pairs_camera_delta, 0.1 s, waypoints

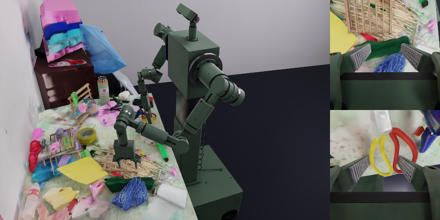R -101 66 2086, 17 81 56, -1 -57 82, 68. L -190 294 1583, 1 65 76, 100 3 -4, 74. Base. Head 0 52. Camera 1288, 0 -83 -56

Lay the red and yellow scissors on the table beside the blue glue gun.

R: position x=-1 y=+13 z=+8 rotation rx=-0.1 ry=+0.0 rz=+0.0 grip=-17 | L: position x=+0 y=+0 z=+0 rotation rx=+0.0 ry=+0.1 rz=+0.1 grip=+2 | base forward=+0 left=+0 turn_left=+0.0 | head pan=+0.0 tilt=-0.3
